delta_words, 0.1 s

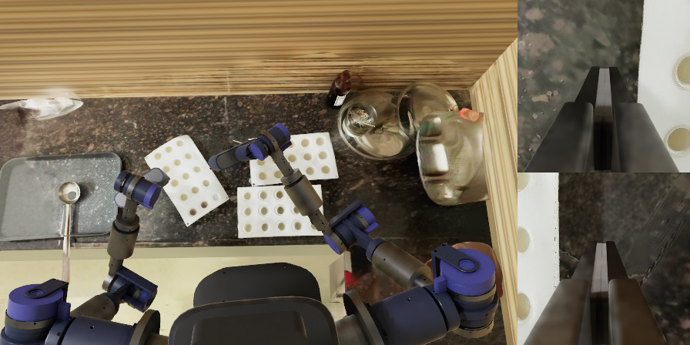R -138 1242 508, -42 86 29, 82 23 52, 0. L -362 1247 384, -2 98 20, 81 -10 58, 0. Camera 1323, -1 94 34, 100 1 0

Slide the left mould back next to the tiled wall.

R left 35 down 4 away 3 tipaway 1 ccw 2 tipleft 1 L left 1 up 1 away 1 tipaway 0
